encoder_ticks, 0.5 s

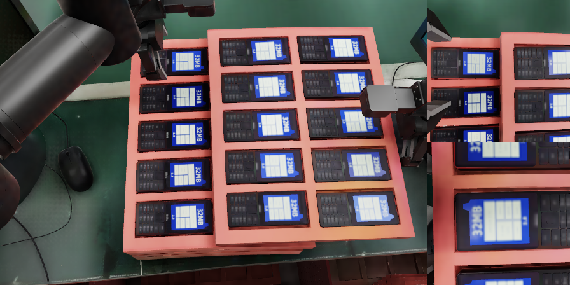R joints -38 -61 58 -99 6 32 68, 424 -327 139, 1 17 -99, 100 -4 0, 107. L joints -73 16 -82 -55 0 34 -73, 584 94 213, -1 -17 -99, -100 4 0, 86. Camera 159 27 914, 34 -2 -94, -7 -100 0
1618,1354,2707,926,2114,2407,2824,107,1217,2227,1118,1422,2053,2431,1214,86

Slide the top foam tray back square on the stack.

1618,1354,2707,926,2114,2407,2824,107,1218,2471,1131,1103,2064,2510,1186,107
